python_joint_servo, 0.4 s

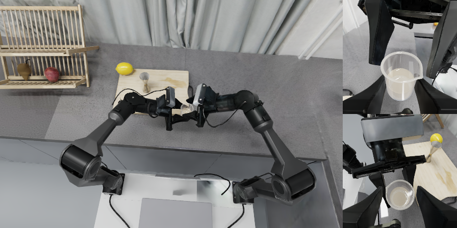R joints 27 79 -79 43 64 -59, 241 -11 228, 16 76 -63, 98 -21 -1, 59. L joints -24 82 -60 -75 59 97, 241 -9 184, 7 -92 -38, -100 -8 1, 43. Camera -119 39 872, 46 1 -89, 7 -100 2
right.servo_j([0.470, 1.377, -1.382, 0.748, 1.108, -1.033])
right.gripper.move(0.059)
left.servo_j([-0.411, 1.431, -1.049, -1.314, 1.028, 1.690])
left.gripper.move(0.043)

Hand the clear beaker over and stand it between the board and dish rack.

right.servo_j([0.426, 1.264, -1.279, 0.711, 1.064, -0.958])
right.gripper.move(0.100)
left.servo_j([-0.361, 1.311, -0.959, -1.303, 0.954, 1.626])
left.gripper.move(0.037)
